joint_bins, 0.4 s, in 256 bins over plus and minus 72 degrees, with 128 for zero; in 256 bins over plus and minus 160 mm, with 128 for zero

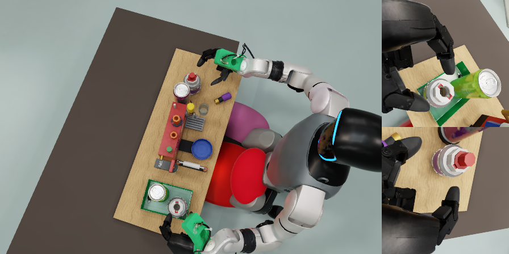R joints -20 -40 15 6 34 45 -27, 378 -212 124, 47 63 -62, 80 -60 -1, 75, tips -3 40 135, -6 127 128, -42 41 60. L joints 0 28 29 -12 24 38 -41, 281 277 157, 30 -69 -66, -90 -43 3, 51, tips 1 -54 132, -3 -115 128, -42 -41 59. Camera 259 236 1110, 9 -24 -97, -93 -36 0

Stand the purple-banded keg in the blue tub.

123 133 130 136 125 129 124 221 128 128 128 128 128 128 128 128 128 129 129 138 112 118 137 113 157 128 128 128 128 128 128 128 128 128
